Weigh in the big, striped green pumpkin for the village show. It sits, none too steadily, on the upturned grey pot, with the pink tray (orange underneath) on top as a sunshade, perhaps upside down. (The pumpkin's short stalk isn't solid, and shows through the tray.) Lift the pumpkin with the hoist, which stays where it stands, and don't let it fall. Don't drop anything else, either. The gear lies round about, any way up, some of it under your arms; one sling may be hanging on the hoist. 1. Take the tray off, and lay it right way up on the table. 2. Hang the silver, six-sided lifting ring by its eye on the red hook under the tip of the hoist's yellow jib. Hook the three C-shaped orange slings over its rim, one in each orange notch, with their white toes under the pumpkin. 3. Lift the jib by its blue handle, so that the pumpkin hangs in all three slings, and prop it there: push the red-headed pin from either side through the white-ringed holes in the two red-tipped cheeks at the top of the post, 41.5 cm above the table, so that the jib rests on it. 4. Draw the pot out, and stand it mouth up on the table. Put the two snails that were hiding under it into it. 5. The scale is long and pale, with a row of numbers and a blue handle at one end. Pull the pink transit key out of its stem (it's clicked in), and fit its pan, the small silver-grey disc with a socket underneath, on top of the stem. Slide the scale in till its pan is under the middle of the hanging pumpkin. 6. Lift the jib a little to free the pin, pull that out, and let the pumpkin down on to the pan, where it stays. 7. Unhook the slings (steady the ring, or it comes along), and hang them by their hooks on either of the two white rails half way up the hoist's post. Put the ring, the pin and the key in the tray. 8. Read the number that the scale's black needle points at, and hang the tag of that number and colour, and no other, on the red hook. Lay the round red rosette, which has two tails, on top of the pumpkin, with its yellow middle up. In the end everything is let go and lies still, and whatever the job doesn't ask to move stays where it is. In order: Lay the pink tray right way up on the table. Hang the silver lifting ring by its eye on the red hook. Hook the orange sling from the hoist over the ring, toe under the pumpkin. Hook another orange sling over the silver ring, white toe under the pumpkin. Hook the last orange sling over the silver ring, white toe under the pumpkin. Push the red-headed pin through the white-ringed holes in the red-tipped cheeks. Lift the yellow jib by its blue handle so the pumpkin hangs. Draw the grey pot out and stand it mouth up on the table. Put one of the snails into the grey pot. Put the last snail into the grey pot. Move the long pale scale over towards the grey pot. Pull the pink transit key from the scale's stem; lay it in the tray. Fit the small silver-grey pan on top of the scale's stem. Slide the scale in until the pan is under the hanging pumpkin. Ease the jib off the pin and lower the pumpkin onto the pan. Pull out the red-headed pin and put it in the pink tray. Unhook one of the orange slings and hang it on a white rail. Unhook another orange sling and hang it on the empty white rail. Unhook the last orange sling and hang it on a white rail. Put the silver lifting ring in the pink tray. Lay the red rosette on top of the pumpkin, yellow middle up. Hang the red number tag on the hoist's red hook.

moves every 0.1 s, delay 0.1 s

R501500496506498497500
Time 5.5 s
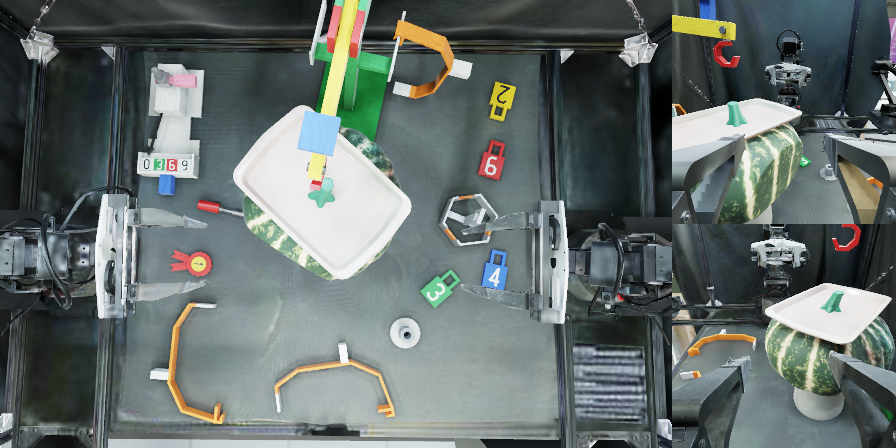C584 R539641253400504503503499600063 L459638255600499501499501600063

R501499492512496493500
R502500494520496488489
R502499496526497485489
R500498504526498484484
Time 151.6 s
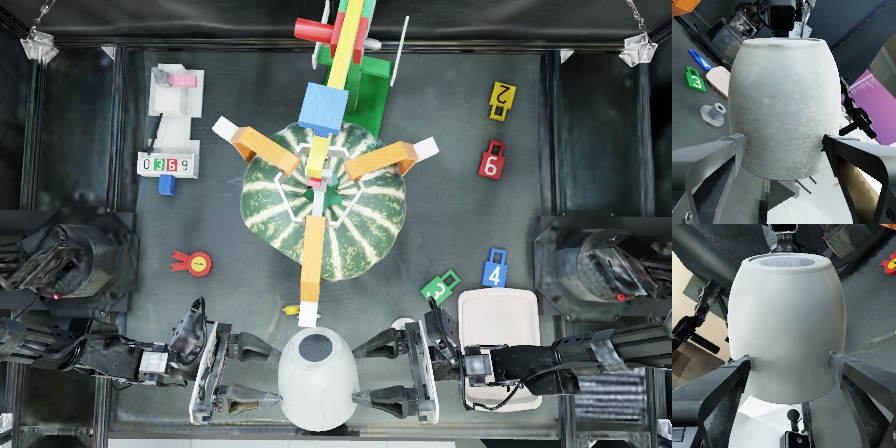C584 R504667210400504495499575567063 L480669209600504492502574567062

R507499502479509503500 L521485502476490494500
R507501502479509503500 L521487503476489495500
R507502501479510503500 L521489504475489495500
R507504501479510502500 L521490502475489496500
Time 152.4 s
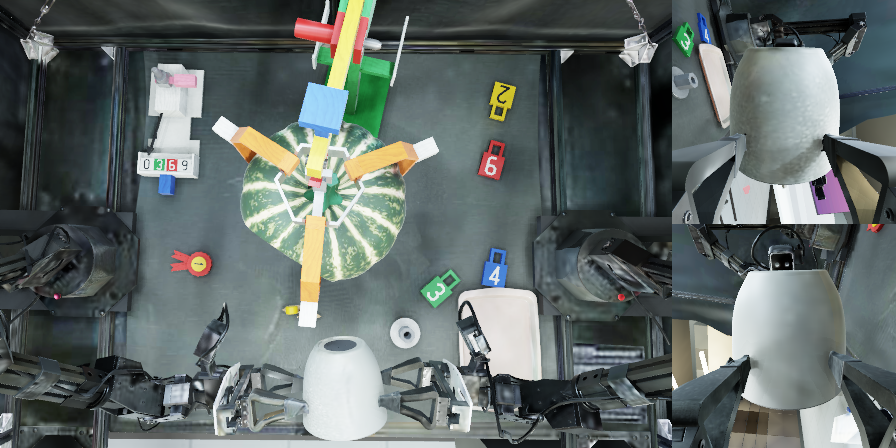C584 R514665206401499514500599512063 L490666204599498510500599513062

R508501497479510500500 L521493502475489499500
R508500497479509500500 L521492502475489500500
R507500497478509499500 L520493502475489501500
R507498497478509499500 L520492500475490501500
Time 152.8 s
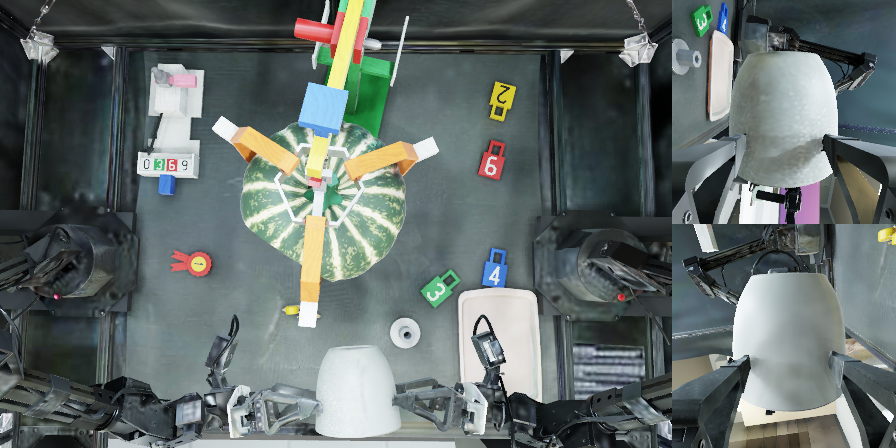C584 R519665204403505523501599484063 L495665202598504521499599485062

R507497497477509498500 L521493501475490501500
R506497497477509497500 L522492502475490502500
R506497497477509497500 L522492501475491503500
R506497498477509497500 L522491501475491503500
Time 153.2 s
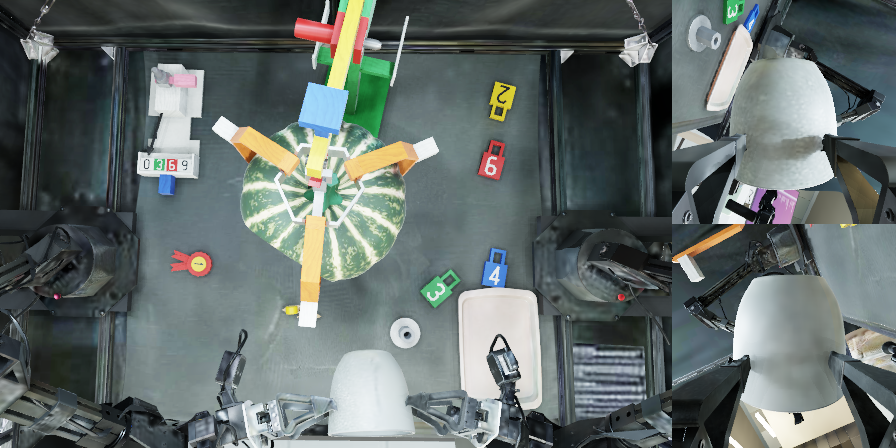C584 R524666201406516530502590457063 L500665200595515529498590457062

R506496498477509496500 L523490501474492503500
R505496499477508496500 L523489499474493503500
R505496499477508495500 L523489498474493504500
R505496499477508495500 L523488497474494504500
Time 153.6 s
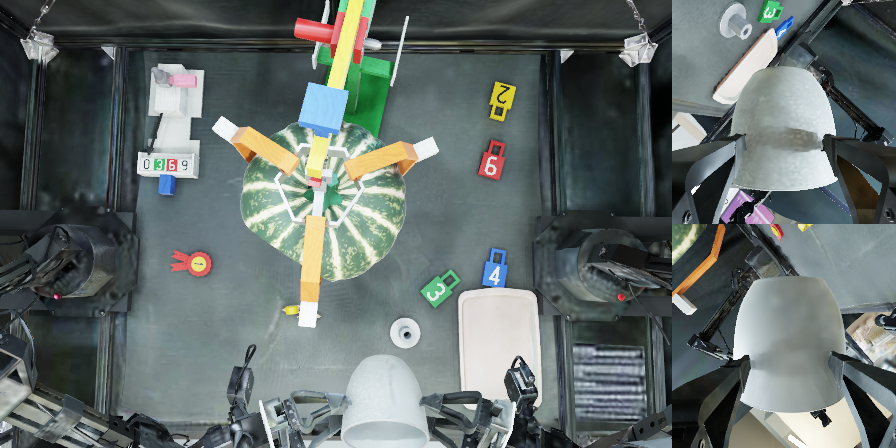C584 R530665198410531530503573432063 L504666199590531531498574433062

R504497499477507494500 L522486496474495504500
R504497499478507494500 L523484496475496504500
R503503501480506494500 L522486495476497503500
R502509503482505494500 L521489494477498502500
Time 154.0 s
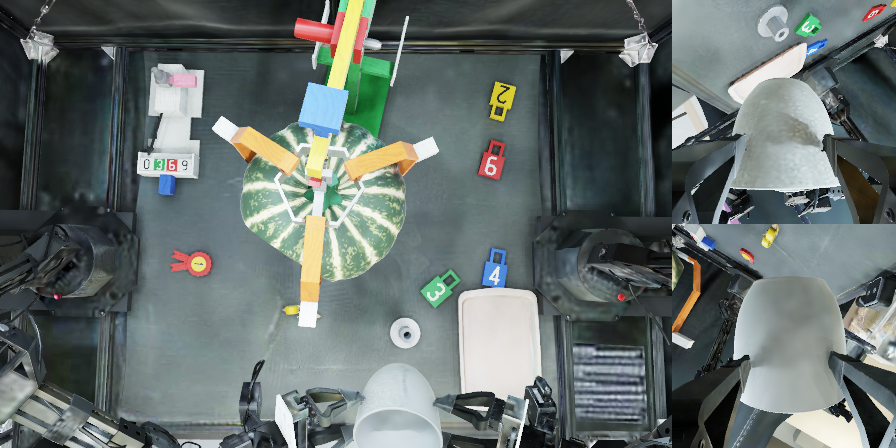C584 R535665195415547525503550414063 L509668197584548526498551414062

R501513504483505495500 L521491494479498502500
R500515506485505495500 L520491494480499501500
R499517507487505495500 L520491495481499500500
R499518508488504494500 L519491496482499500500
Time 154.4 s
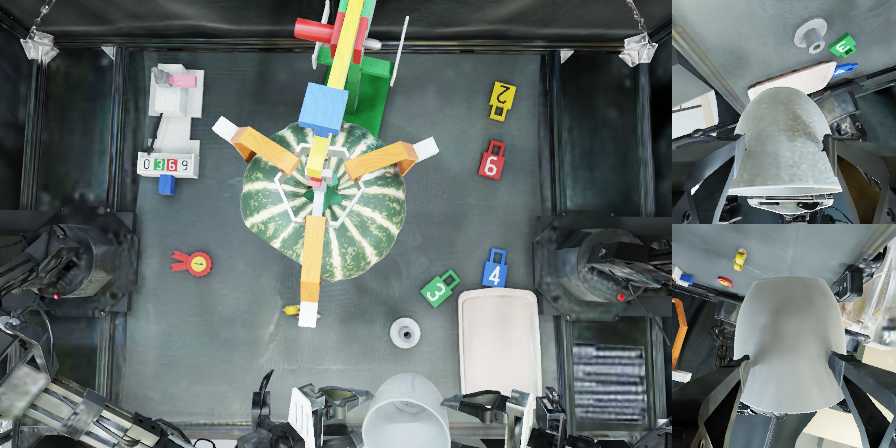C584 R538667193419557516503531405063 L512672195579559518497533405062

R498519508489504495500 L519489497483499499500
R498520508489503495500 L518489497483499499500
R497521508491503496500 L517491499485500499500
R497521508492503496500 L515492501487500499500
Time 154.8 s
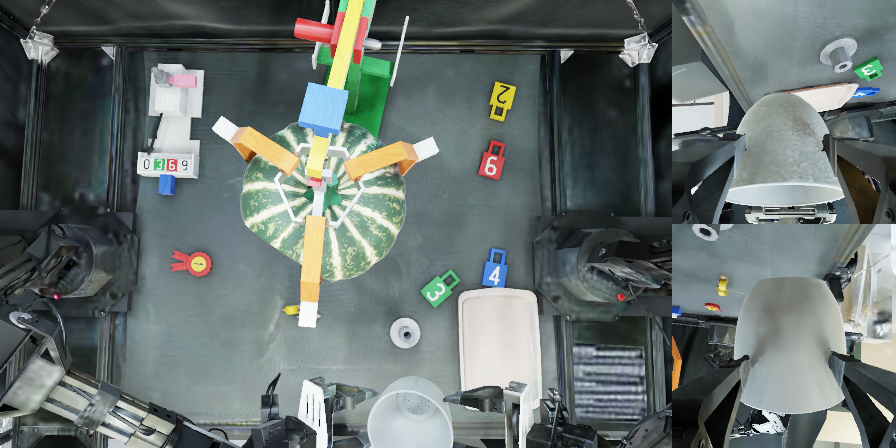C584 R540671192423563506503513401063 L515677193575566508497515401062

R496523508494503497500 L515492501488500497500
R495524509496503497500 L514492502490499497500
R494524510498502498500 L512493503493500496500
R493525511 L511494504495499496500
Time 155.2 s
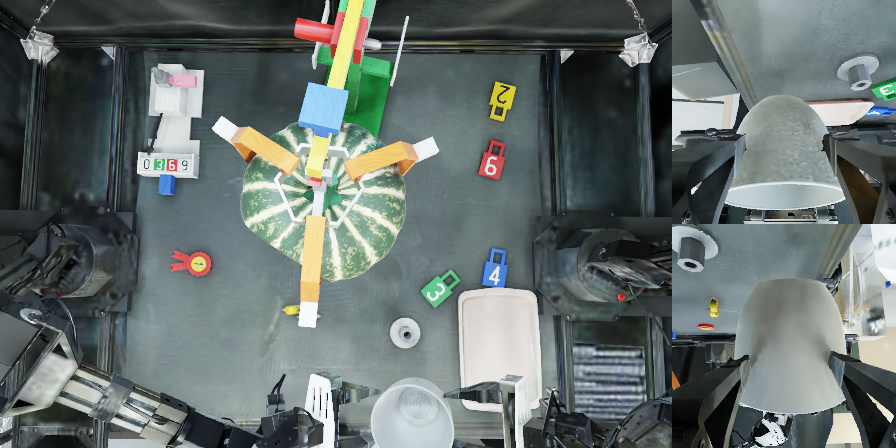C584 R542676191425567499503501400063 L516682192572569500497503400062

R493526511503502499500 L511495505496499495500
R492525511503503499500 L511494505497499495500
R492520510503502499500 L511490505498500495500
R492514511504502499500 L511484506498499495500
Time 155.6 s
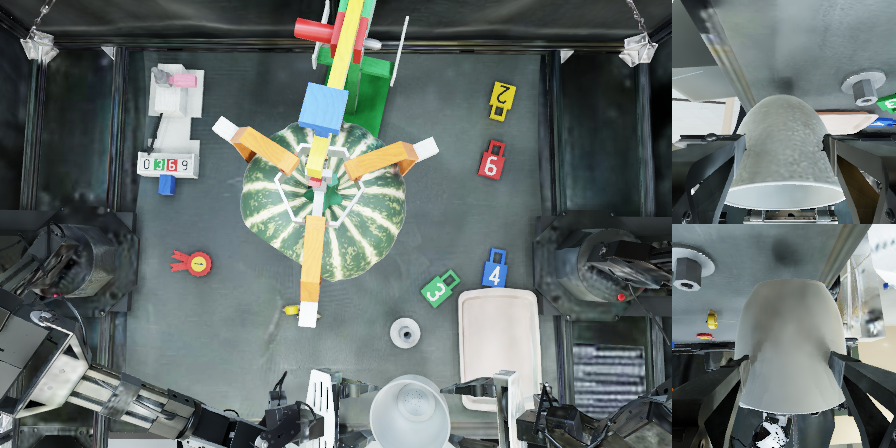C584 R542682191426567497503498400063 L516688192572569498497500400062

R493511512504503499500 L511480505498499495500
R492509511503503500500 L511478505498499495500
R492509511503503500500 L511479505498499495500
R493509511504503499500 L511478505497499495500
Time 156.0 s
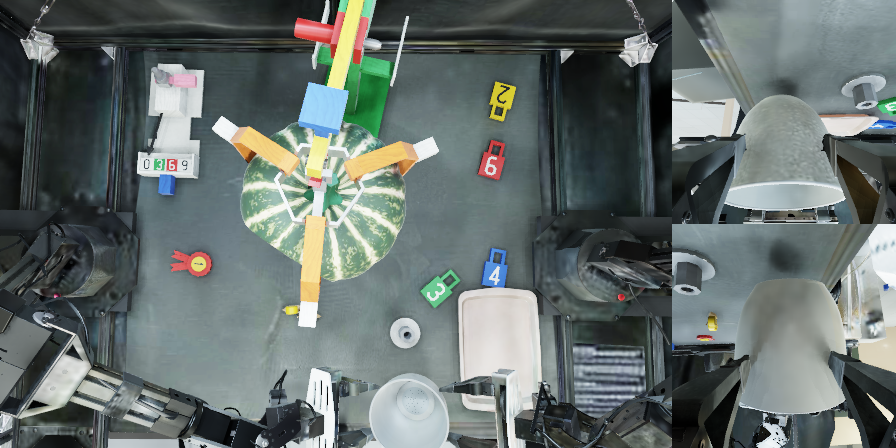C584 R542683191426567497503498400063 L516689192572569498497501400062

R493509511504503499500 L511478505497499495500
R493508511503503499500 L511478504497499495500
R493508511503503499500 L511478504498499495500
R493508510503503499500 L511478504497499495500
R493508510503503499500 L511477504497499495500
R493508510503503499500 L511477504497500495500
R493508510503502499500 L511478504498500495500
R492508510503503500500 L511477504497499495500
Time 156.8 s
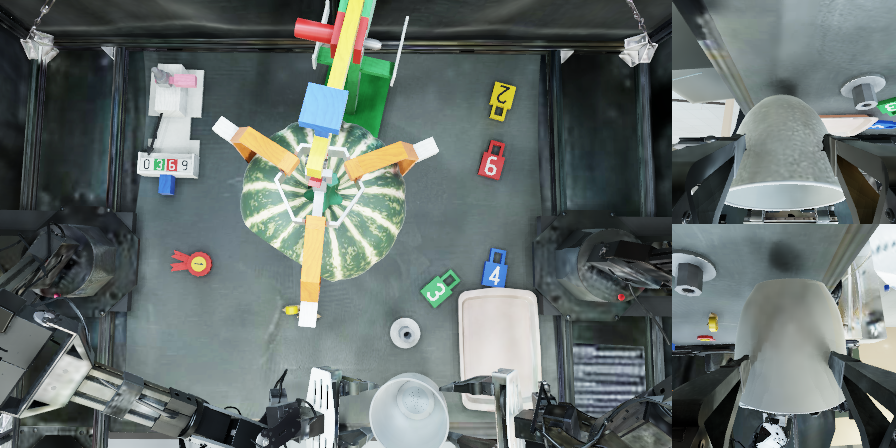C584 R542683192426567497503499400063 L516689192572569498497501400062

R492508510503503500500 L511477504497499495500
R500500500500500500500 L500500500500500500500
hold
L501497500
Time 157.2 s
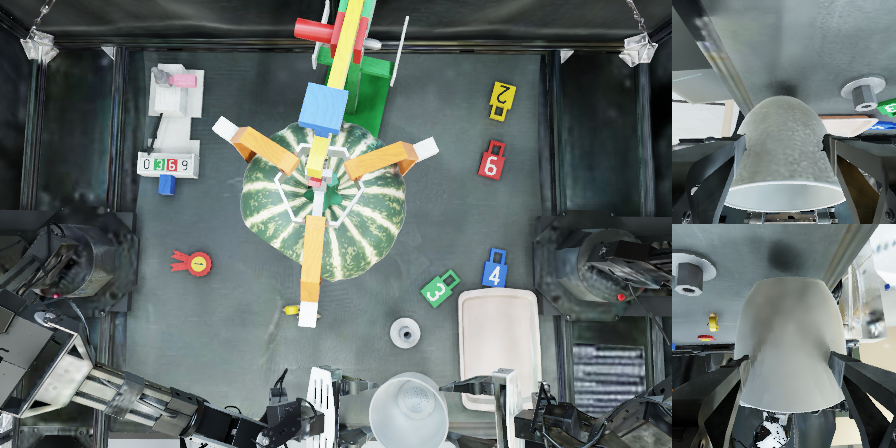C584 R542683192426567497502498400063 L516691192572570499497501400062

R500504500 L502491497
R500505500 L502488497
R500505499 L502488497
R500505500 L502487497498500498500
